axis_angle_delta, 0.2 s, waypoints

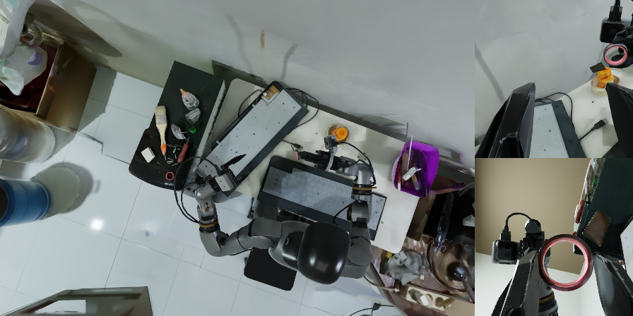R 269 106 196, -12 99 9, 18 11 -98, 33. L 177 260 243, 82 -57 5, -54 -81 -23, 44. Camera 75 248 1243, 10 5 -99, 35 -94 -1

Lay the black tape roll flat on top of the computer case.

right position: -0.9 1.9 2.1; rotation: 0.72 0.59 0.37 10.6; gripper: 0.0
left position: 1.7 -3.0 -0.2; rotation: 0.22 -0.61 -0.76 10.3; gripper: 4.5
